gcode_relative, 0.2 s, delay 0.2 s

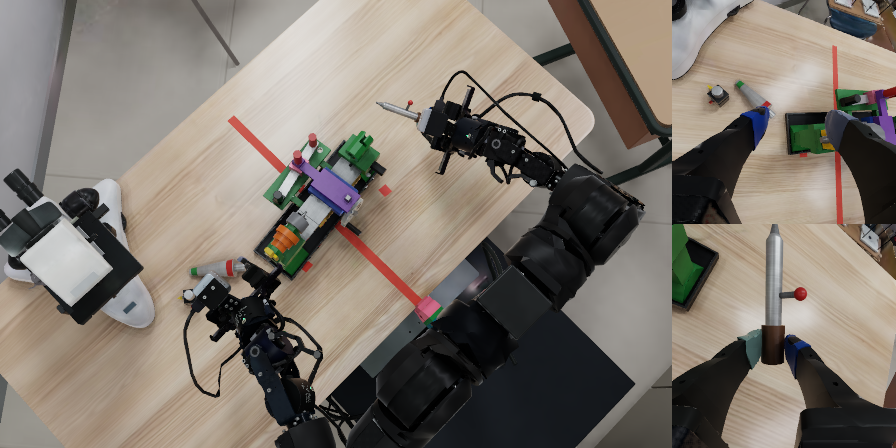R 323 -236 102, 77 8 -64, 41 -83 38, 20. L 334 226 203, 77 -22 -60, 0 -94 34, 50. Camera 67 239 1402, 17 -16 -97, -69 -72 0

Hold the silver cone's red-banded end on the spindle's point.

T1 G91 G1 X-9.2 Y0.7 Z9.4 A-3.8 B-3.1 C7.1 S7.8
T2 G91 G1 X6.4 Y-0.4 Z-15.5 A-1.2 B5.6 C5.6 S49.9
